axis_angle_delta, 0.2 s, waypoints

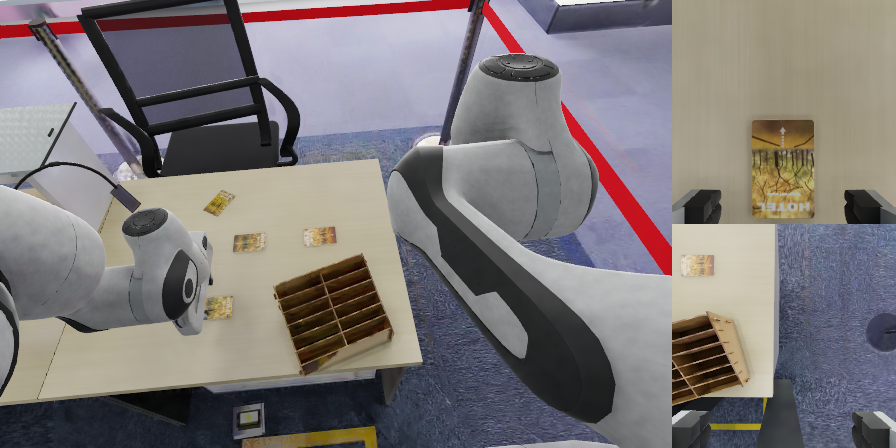R 336 -253 309, 1 -2 -100, 0 -100 2, 78. L 395 224 59, 0 0 -100, 100 0 0, 68. Camera 34 -61 777, 59 -2 -81, -9 -100 -4

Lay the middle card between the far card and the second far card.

left position: 0.0 0.1 -2.4; rotation: -0.52 -0.84 0.14 0.4; gripper: 6.7
